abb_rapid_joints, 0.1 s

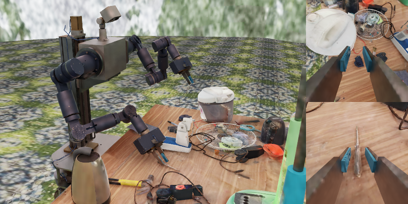R joints 119 -73 39 93 -9 -81 -109, 524 -409 25, 68 -23 -70, -35 -94 -3, 30. L joints -129 -108 134 -117 3 122 -28, 506 185 266, 59 -20 -78, -33 -94 0, 26. Camera 950 -1740 846, -32 88 -34, 94 34 0
T_ROB_R: MoveAbsJ [118.9,-73.2,39.3,93.1,-9.4,-81.4,-109.3], vmax, fine, tool0;
T_ROB_R: g_MoveTo 29.9;
T_ROB_L: MoveAbsJ [-129.2,-107.8,134.1,-116.6,3.5,122.3,-27.8], vmax, fine, tool0;
T_ROB_L: g_MoveTo 26.0;

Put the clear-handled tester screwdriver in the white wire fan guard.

T_ROB_R: MoveAbsJ [118.9,-73.3,39.1,92.7,-9.6,-81.2,-109.2], vmax, fine, tool0;
T_ROB_R: g_MoveTo 29.3;
T_ROB_L: g_MoveTo 24.3;
